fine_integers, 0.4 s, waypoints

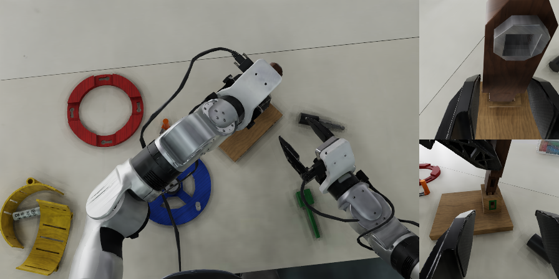R 314 -165 80, 84 52 -18, 53 -85 1, 52. L 391 -107 104, 56 -51 -65, -75 -64 -15, 39. Camera 87 -5 919, 26 -2 -97, -6 -100 0
31389,-16499,8003,-20949,-6011,-17506,5153,39075,-10708,10417,23864,-12099,11807,3913

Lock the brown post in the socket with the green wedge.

31393,-16491,8007,-20946,-6010,-17508,5280,39064,-10590,10089,23897,-11993,11711,0
